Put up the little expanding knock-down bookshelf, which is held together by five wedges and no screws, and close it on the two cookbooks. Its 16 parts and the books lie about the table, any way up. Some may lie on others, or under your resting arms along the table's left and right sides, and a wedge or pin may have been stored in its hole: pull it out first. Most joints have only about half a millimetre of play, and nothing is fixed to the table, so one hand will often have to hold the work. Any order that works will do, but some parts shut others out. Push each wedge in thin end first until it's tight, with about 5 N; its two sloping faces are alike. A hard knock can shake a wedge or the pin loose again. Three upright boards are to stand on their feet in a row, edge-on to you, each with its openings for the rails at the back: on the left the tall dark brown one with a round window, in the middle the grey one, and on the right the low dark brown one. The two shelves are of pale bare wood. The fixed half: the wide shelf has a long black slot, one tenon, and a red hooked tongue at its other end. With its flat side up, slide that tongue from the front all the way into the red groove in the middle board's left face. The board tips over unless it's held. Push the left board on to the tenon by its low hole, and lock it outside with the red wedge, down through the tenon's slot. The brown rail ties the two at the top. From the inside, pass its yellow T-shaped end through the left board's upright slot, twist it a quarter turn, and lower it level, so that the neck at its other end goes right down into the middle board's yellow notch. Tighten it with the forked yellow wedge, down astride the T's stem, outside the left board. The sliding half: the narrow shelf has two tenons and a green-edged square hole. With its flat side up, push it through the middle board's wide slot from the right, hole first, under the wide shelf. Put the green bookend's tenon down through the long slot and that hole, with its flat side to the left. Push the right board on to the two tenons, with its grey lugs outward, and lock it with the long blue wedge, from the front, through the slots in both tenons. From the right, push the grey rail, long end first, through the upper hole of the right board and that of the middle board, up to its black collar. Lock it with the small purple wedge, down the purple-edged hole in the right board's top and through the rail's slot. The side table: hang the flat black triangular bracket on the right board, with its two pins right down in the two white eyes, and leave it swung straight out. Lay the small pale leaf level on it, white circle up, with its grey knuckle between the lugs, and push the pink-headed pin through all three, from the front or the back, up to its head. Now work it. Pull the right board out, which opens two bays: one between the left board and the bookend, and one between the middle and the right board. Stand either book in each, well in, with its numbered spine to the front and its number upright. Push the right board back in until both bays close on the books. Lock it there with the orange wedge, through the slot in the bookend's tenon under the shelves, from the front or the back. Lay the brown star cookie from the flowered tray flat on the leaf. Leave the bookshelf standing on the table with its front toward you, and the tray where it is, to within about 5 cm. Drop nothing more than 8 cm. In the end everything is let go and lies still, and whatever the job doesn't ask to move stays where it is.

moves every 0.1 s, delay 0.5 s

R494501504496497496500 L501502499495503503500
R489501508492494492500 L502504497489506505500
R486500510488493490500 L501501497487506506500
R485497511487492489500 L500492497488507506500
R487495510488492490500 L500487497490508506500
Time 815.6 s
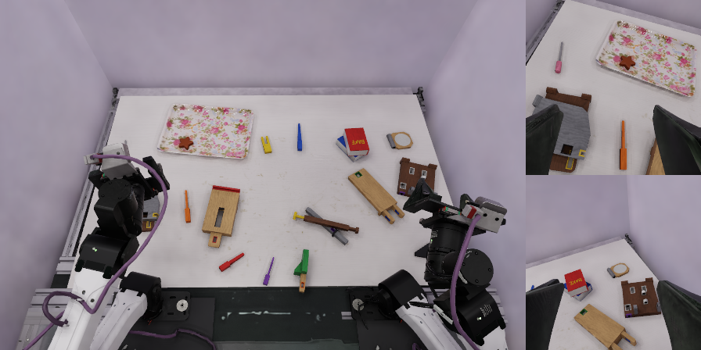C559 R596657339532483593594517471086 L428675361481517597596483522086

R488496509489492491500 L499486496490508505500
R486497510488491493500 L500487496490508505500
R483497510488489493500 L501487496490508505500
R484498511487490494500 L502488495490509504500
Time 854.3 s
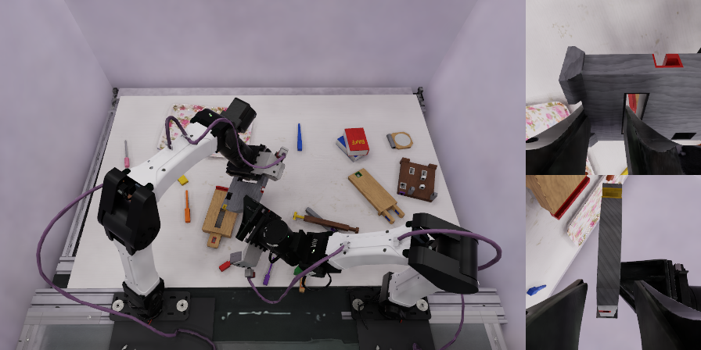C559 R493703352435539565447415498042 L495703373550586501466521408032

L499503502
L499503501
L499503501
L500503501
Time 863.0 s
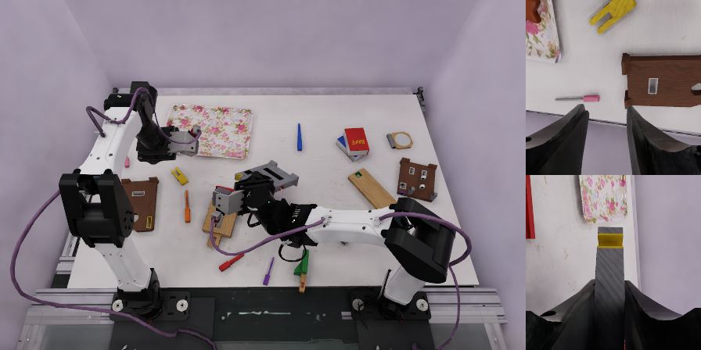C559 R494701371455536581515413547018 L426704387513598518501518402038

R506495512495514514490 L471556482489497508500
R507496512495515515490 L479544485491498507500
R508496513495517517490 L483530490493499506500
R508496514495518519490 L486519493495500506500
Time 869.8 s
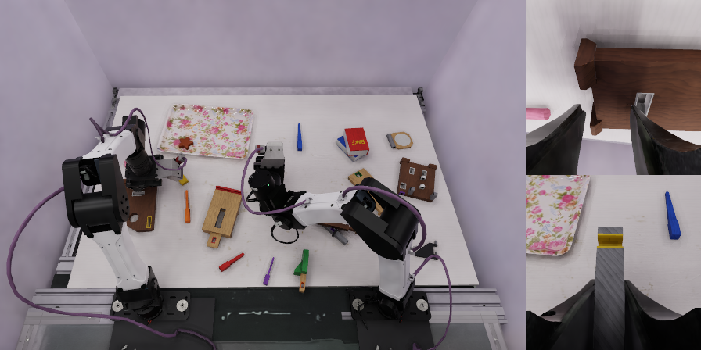C559 R505714391499524597600502501018 L408733383500600508510508401044

L501512492496500499500
L501512492496500499500
R500502499 L501509491495500499500
R500503499 L501506490495501499500
R500503499 L501505490494501499500
R500503500 L501502492495500499500
R500503500 L501499494496500499500
R500503500 L500497495496500499500
R500503500 L500497494496500499500
R500503500 L501498493497500499500
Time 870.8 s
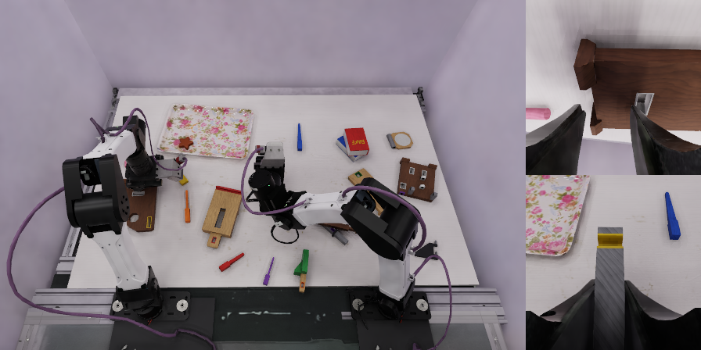C559 R505714391498523597600502501018 L408733383499600508509508401044

R501503500 L501498493497500499500
R500503500 L500497494
R500503499 L500497495
R500503499 L500497496
R500503499 L500497497
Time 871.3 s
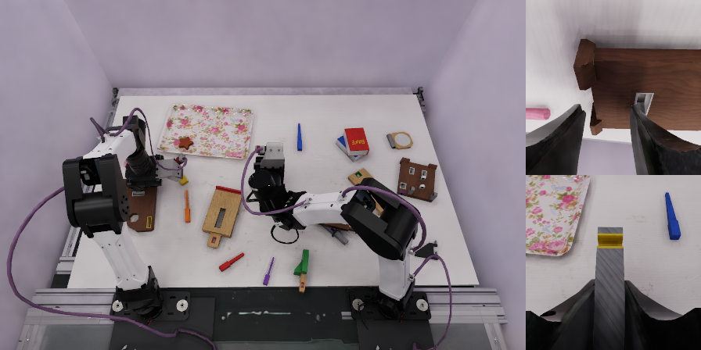C559 R505714391498523597600502501018 L408733382499600508509508401044

R501503500 L500497498
R501503500 L500497499
R501503500 L499497501
R500503499 L499497502
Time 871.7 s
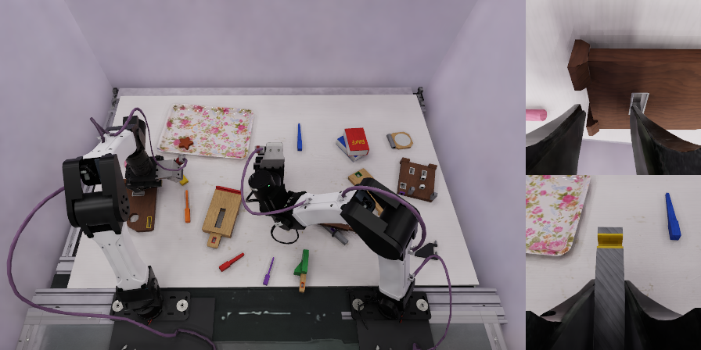C559 R505714391498523597600502501018 L408733381500600506509506401044

R500503499 L498497503
R500503499 L498497503
R501503500 L498497503
R500503499 L499497503
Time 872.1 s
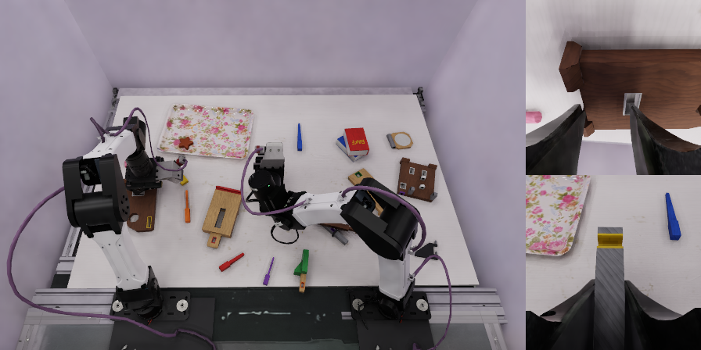C559 R505714391498523597600502501018 L408733380500600504509504401044

R500502499 L499497503
R500502499 L500497503
R501502499 L499499504
R501502500 L499501504
R501502499 L499503503
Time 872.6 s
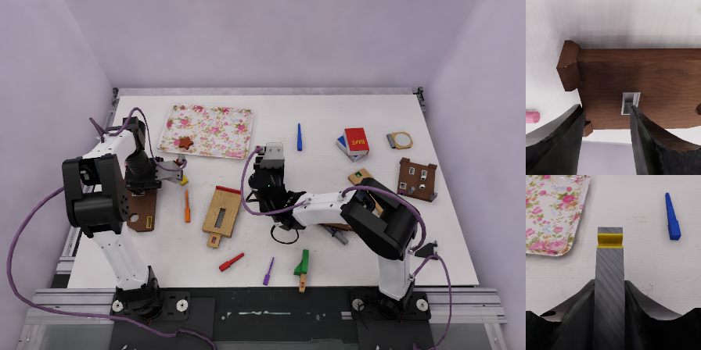C559 R505714391498523597600502501018 L408733380501600504510504401044

R500502499 L499505503
R500502499 L499507502
R500502499 L500509501
R501502500 L500511500
R500502499 L500514498
R501502500 L501514497
R500502499 L501514495
R501502499 L501514493497500500500
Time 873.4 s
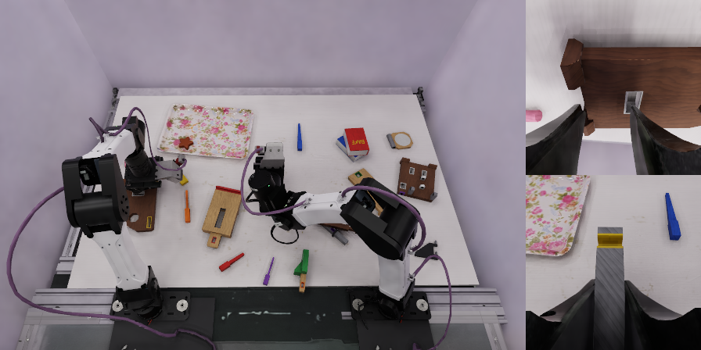C559 R505714391498523597600502501018 L408733381500600505510505401044

R500502499 L501514492496500500500
R501502500 L501514492496500500500
R501502500 L501514492496500500500
R500502499 L501513492496500500500
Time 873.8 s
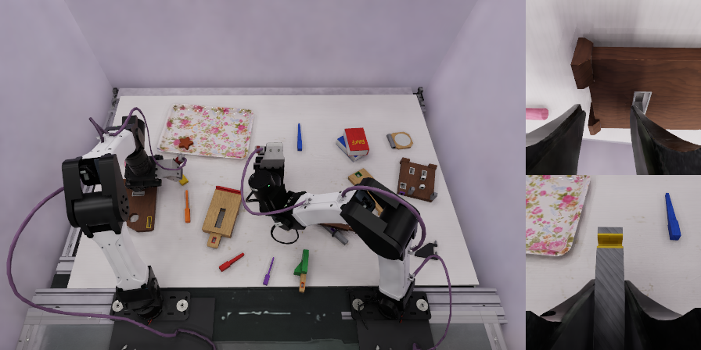C559 R505714391498523597600502501018 L408733382500600507510507401044

R500502499 L501513492496500500500
R500502499 L501513492496500500500
R501502500 L501513492496500500500
R500502499 L501513492496500500500
R500502499 L501513492496500500500
R500502499 L501513492496500500500
L501513492496500500500
R501502500 L501513492496500500500
R500502499 L501513492496500500500
L501503497499500500500
L500494502502500500500
L500493500
L500492499
L501492497501500500500
L501493495500500500500
L501493495
L501493496
L501493497
L501493497
L501493497
L500493498
L500493500
L500495502
L500497502
L500499502
